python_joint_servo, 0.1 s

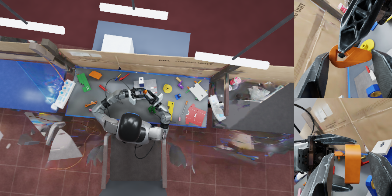R joints -1 -11 -9 -38 54 47 29, 258 -37 175, 59 79 13, 72 -45 -53, 37. L joints -32 52 -32 -23 -5 -12 -33, 257 -23 167, 25 -96 -15, -61 -4 -79, 46. Camera 55 -72 1270, 15 2 -99, 15 -99 0
right.servo_j([-0.019, -0.184, -0.158, -0.669, 0.937, 0.822, 0.514])
right.gripper.move(0.037)
left.servo_j([-0.552, 0.900, -0.556, -0.393, -0.090, -0.203, -0.578])
left.gripper.move(0.046)

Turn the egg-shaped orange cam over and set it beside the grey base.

right.servo_j([-0.046, -0.175, -0.140, -0.653, 0.920, 0.822, 0.495])
right.gripper.move(0.032)
left.gripper.move(0.002)
